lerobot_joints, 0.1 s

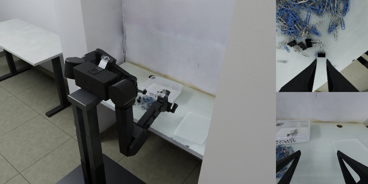R joints 1 5 -2 -113 -5 0 43, 443 -231 120, 93 0 -36, 0 -100 1, 99. L joints 73 -24 -108 99 77 18 -68, 381 66 39, 0 0 -100, -87 -49 0, 26. Camera -818 -1002 1214, 63 53 -56, 65 -76 0
{"right_j1.pos": 1.5, "right_j2.pos": 5.3, "right_j3.pos": -1.9, "right_j4.pos": -113.4, "right_j5.pos": -5.1, "right_j6.pos": -0.2, "right_j7.pos": 43.0, "right_grip.pos": 99, "left_j1.pos": 72.7, "left_j2.pos": -24.2, "left_j3.pos": -107.8, "left_j4.pos": 98.5, "left_j5.pos": 76.6, "left_j6.pos": 18.5, "left_j7.pos": -67.7, "left_grip.pos": 26}

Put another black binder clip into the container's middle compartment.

{"right_j1.pos": 1.5, "right_j2.pos": 5.3, "right_j3.pos": -1.9, "right_j4.pos": -113.4, "right_j5.pos": -5.1, "right_j6.pos": -0.2, "right_j7.pos": 43.0, "right_grip.pos": 99, "left_j1.pos": 72.2, "left_j2.pos": -23.7, "left_j3.pos": -108.1, "left_j4.pos": 97.4, "left_j5.pos": 76.5, "left_j6.pos": 18.3, "left_j7.pos": -67.0, "left_grip.pos": 28}
